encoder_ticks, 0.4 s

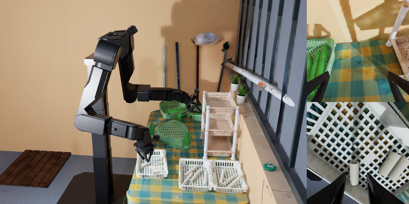R joints 17 9 -13 -99 0 59 68, 313 -250 47, 10 9 -99, 75 -66 2, 34. L joints 5 -8 -1 86 0 1 -34, 601 263 155, 84 8 -54, 1 -99 -14, 99. Torso joints 36. Base. Camera 528 -1745 921, -11 93 -34, 99 12 0
2246,2153,1905,925,2050,2716,2823,34,2100,1957,2039,3027,2050,2055,1665,99,36,0,0,2048

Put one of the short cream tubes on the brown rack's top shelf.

2241,2153,1920,965,2097,2700,2766,36,2100,1957,2039,3027,2050,2055,1665,99,36,0,0,2048
